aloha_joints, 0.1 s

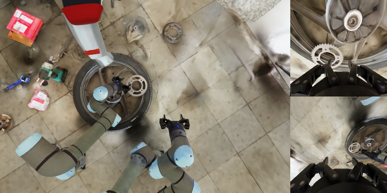R joints 45 -127 111 -96 -72 -40, 374 -368 420, 47 -1 -88, 1 100 0, 88. L joints 48 -65 105 -162 -96 0, 592 -89 125, 32 -42 -85, 70 71 -8, 64. Camera 449 -196 1374, 3 -2 -100, 0 -100 2
[0.830, -1.132, 1.835, -2.833, -1.673, 0.002, 0.73, 0.791, -2.209, 1.930, -1.674, -1.248, -0.691, 1.00]

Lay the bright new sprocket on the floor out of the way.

[0.815, -1.056, 1.804, -2.882, -1.657, -0.006, 0.73, 0.791, -2.209, 1.930, -1.674, -1.248, -0.691, 1.00]
